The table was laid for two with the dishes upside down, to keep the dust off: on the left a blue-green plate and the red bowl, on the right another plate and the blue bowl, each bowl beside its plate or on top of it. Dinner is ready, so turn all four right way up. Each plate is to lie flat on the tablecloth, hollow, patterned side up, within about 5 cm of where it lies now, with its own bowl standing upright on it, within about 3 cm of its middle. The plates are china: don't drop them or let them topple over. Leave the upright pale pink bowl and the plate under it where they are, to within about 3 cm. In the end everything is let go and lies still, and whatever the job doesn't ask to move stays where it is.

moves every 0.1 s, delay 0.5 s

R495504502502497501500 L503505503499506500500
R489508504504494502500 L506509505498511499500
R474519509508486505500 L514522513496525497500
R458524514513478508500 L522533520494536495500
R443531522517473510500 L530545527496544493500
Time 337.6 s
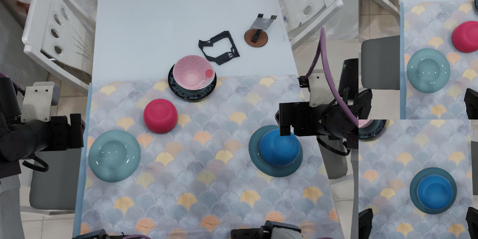C569 R569640306497590544600502504090 L435637301501588548600499501089

R435532529521471511500 L535550531499548490500
R430533534523470512500 L539550532504549488500
R430530537525470512500 L541548535507549485500
R430527539526470513500 L543547536511548483500
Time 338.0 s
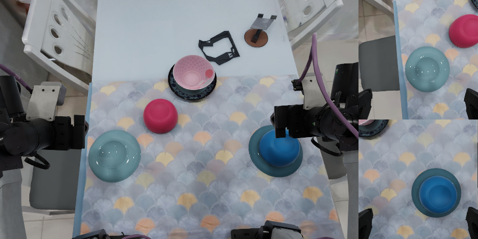C569 R566646307492589544599504510090 L437641303507589544599498489089

R429526540527470513500 L545547535514546481500
R428529540526470514500 L544548533516543479500
R428529538526469514500 L543547531518541477500
R433531535527469515500 L539549528520538475500
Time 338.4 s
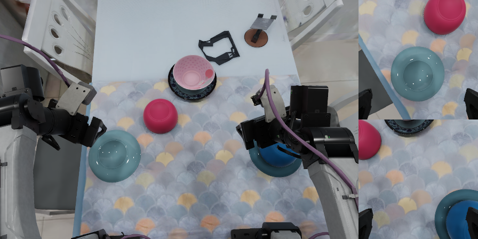C569 R547663311470583548592512538090 L444659312531590529586487450089

R439533531529468516500 L535549524522535473500
R450532524528470516500 L529542520524530473500
R459529518527471515500 L524536518524525474500
R468519513524478512500 L519525514520517479500
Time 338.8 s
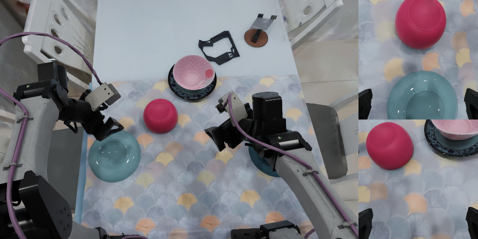C569 R526679318447571547575515564090 L455678323555582517555481418089

R473513510520483510500 L515519512515511484500
R479502509516489507500 L511509508510506489500
R483497508512492506500 L509504507506503492500
R488492506509495504500 L508499504503501493500
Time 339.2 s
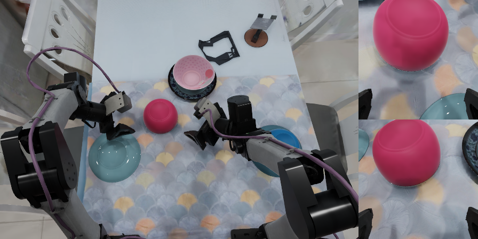C569 R511699325427557538554513583090 L462699329574567507522485403089

R490492504506496503500 L508497502501501493500
R492494501504496503500 L508497499499501493500
R493496499502496502500 L508497498498501494500
R494497499502496502500 L508497498497500494500
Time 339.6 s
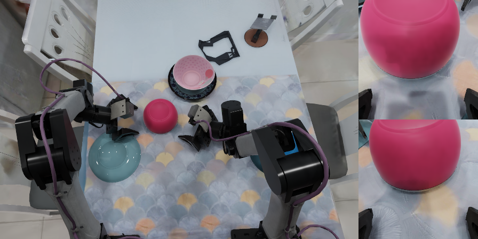C569 R506708326419547534542507591090 L465707331581558506510497401089

R494498499501497502500 L508496498497500494500
R495499499501497502500 L506497497497500495500
R496500498 L504497497498500496500
R498499499 L502498498498500498500
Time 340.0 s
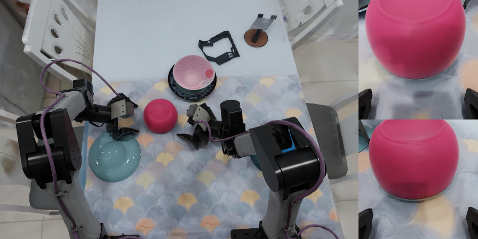C569 R504707328417543536540502591090 L465708333582557508509502400089

L501498499
hold
hold
hold
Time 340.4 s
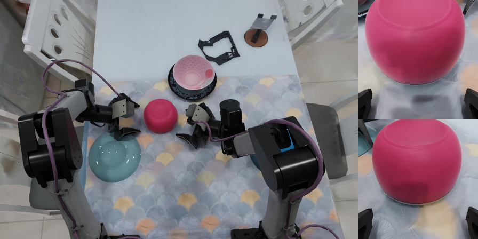C569 R503707328416542535538501592090 L466708333583555508508501400089

hold
hold
R493502504 L505503501
R486504507 L510504503
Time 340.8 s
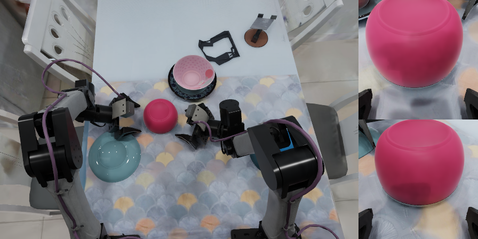C569 R503706328415541533537501593090 L467707333585553507509499400089

R487504507 L509504504
R489506508 L511506503
R492506508498503499500 L511507503
R492507510499504499500 L511507502
R494506507499504499500 L509506501
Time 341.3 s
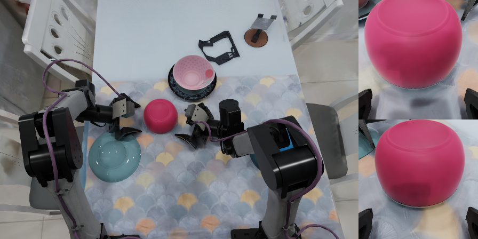C569 R501706328415541533536501593090 L468707332585553506508499400089

R496505505499503499500 L507504501
R496503504 L507502500499498499500
R494501504 L509502498499499498500
R495501503499501500500 L509501497
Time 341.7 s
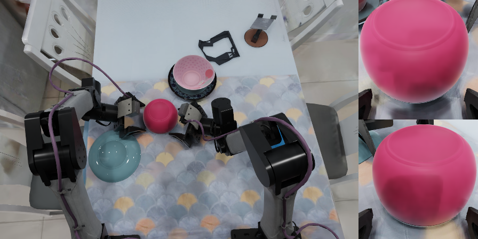C569 R496707329414540531534500594090 L472708333584553506507500400089

R494500501500500500500 L510499495498500498500
R492499499500498501500 L511498493497501497500
R493499498 L511498493497501498500
R493499498 L511498493497501498500
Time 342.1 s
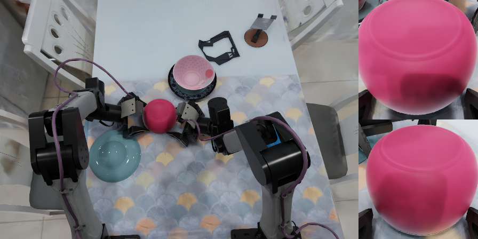C569 R495708330414540532535500594090 L473709334584553506507500400089

R493499498 L510499493497501498500
R493499498 L510499493498502498500
R493499498 L510499493498502498500
R493499497 L511498492498502498500
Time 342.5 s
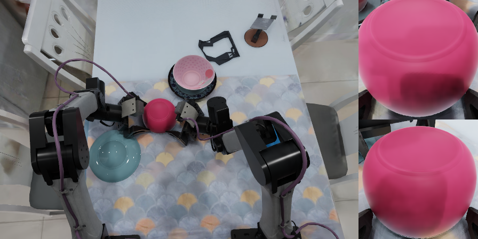C569 R494708331415540533536500593090 L474709335585553507508501400089

R493499497 L511499492497502498500
R493499497 L510498492497502498500
R493492497 L510492493498502497500
R493485498501498501500 L510486493498502497500
R492482498499497502500 L509482493496501497500
R491479498498496503500 L508478493494499496500
R489475499493495506500 L505474494489498494500
R486471500489494509500 L503471495485497492500
R483467501482494513500 L499466496477495489500
R481465500477495515500 L498467495471492486500
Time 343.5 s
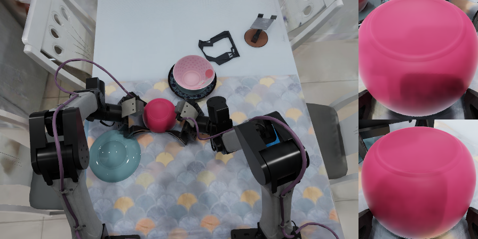C569 R494708332415540533537500593090 L474709335585553507509500400089

R479465497469497517500 L496470492462488483500
R476465496463499519500 L493471490455484481500
R474466497458502519500 L491471492452480481500
R471468498456505517500 L489471494450477482500
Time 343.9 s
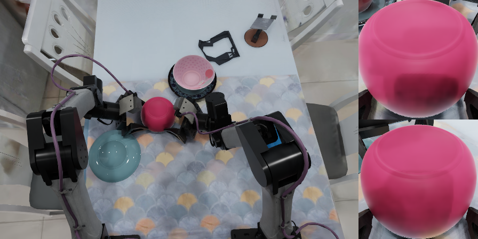C569 R492705333413541529535509593090 L472705335585553506511493401090

R470474497453506515500 L488472497451475484500
R470479497452508513500 L488473501452474486500
R470483498451509510500 L487477505454473488500
R469484498452509508500 L486480506454473491500
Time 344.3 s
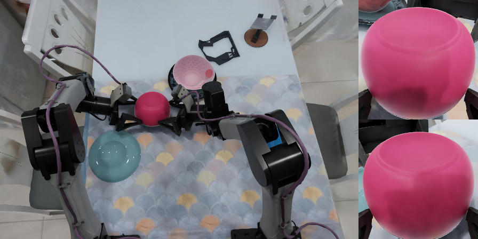C569 R489699335409536520533534588090 L468699336589545502518468407090

R468484500454509506500 L484481509457474494500
R467485501455510505500 L483481513460475498500
R466488500456510504500 L483485515462475500500
R466492498455510503500 L482490514461476502500
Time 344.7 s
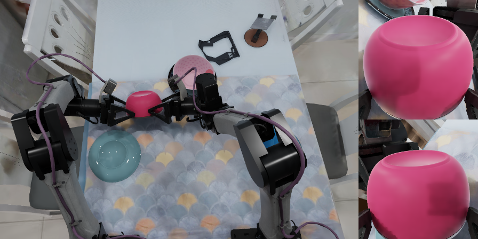C569 R481692337406531515533575558090 L462693335595531508530424442090

R465494497454510501500 L482495514461477505500
R464495496454509499500 L481497514460478507500
R464495495455509497500 L482499512459479510500
R464494494456509496500 L482499511459480512500
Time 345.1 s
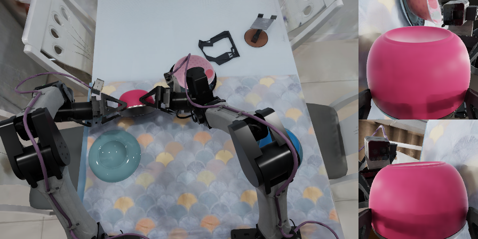C569 R476690340407534514536591520090 L457691336594529518532406486090

R466493492460508496500 L484501509462483514500
R468495490463506495500 L487504504463485513500
R473500487468505495500 L492509499466489511500
R477505485472504495500 L496514495469492508500
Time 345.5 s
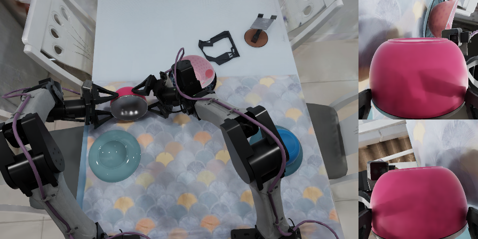C569 R470692344410542512538589474090 L450691339589538526530410531090

R482507483478503496500 L502516492474495505500
R485505485484502497500 L506512492480497503500
R488499488490500499500 L509505493486499501500
R488495491495499500500 L509500495491499500500
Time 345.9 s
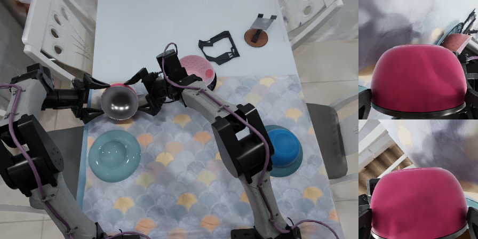C569 R462692347415552504538567435090 L441690345577559525532431565090

R489493492 L510498496493500499500
R489494492 L510498496494500498500
R489493493501498502500 L510498496495500498500
R489493494501498502500 L510498497496500498500
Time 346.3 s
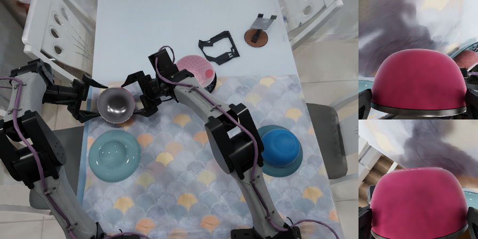C569 R459696345418557497537549421090 L438695344571568516532448579090

R489493494501498502500 L510498497496500498500
R489493494501497502500 L510498497496500498500
R491497495501498502500 L508502498497500499500
R493501497 L506505498
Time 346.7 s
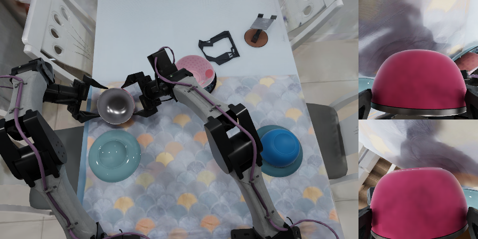C569 R459696345419558495537545419090 L438695344571570513532452581090

R498503499501499501500 L501506499498499500500
R502504500501500500500 L496506500498499501500
R507502502 L491503502
R512499503 L486501504
R519492505 L479493506
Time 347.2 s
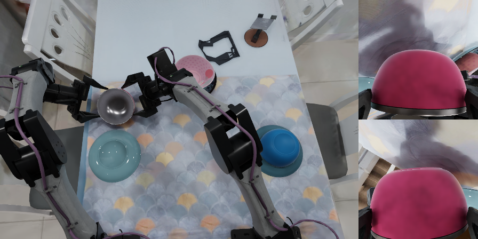C569 R459696344419558495537545418090 L437696344570570513532452582090

R526485507 L473485506
R533470502 L483469502502499503500
R536453497 L496458495501499502500
R544429491503501499500 L514443486502501502500
R552411487506501499500 L525421486507502503500
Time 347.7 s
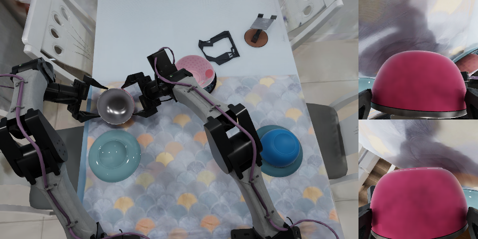C569 R459696345419558495537545419090 L437696344571569511532454583090

R568419477514499497500 L544415484518511503500
R581438468520497494500 L558422480525519502500
R593472460526495490500 L569452475531527500500
R596493460532494488500 L572477477536532499500
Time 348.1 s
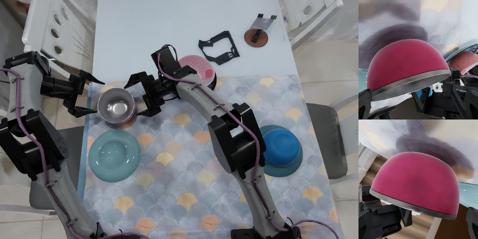C569 R463692343419558492539544419090 L436691346572569509532455584090

R597504461536492486500 L572492482542535498500
R595505464541491485500 L571493489548536496500
R593501466543489484500 L572489493553536493500
R592501464543488482500 L573485495555536490500
